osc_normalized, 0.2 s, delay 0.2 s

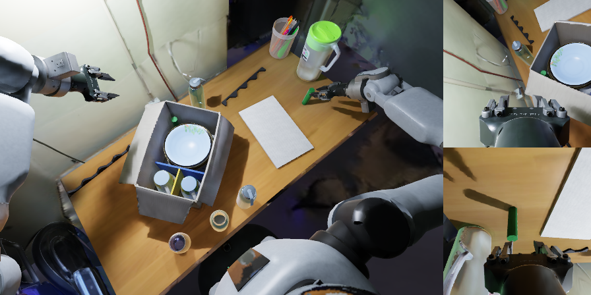R 365 -692 134, 63 -1 -77, 3 100 1, 42. L 693 -15 392, 23 -51 -83, -83 34 -44, 47. Camera 147 11 963, 30 -25 -92, -63 -77 0

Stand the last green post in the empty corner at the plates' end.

[-0.012, -0.025, -0.006, 0.000, 0.000, 0.000, 0.17, 0.000, 0.000, 0.000, 0.000, 0.000, 0.000, 0.06]
